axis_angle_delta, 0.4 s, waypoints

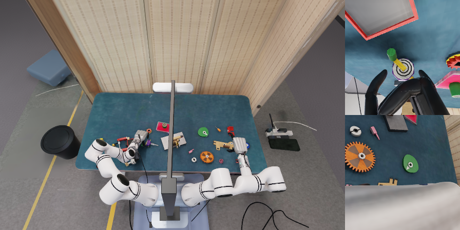R 337 -402 194, 48 58 -66, 84 -8 53, 105, tips -33 65 144, -39 158 146, -35 73 84, -48 74 69, -61 80 56. L 415 182 42, -15 -55 -82, 98 -17 -7, 62, tips 33 81 126, 52 136 140, 44 73 82, 57 75 69, 70 80 55. Camera -156 -2 1303, 54 -1 -84, -1 -100 1

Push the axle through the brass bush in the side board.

left position: -0.2 -0.8 -1.2; rotation: 0.42 -0.61 -0.67 0.2; gripper: 6.0; thumb: 0.0 0.0 0.0; index: 0.0 0.0 0.0
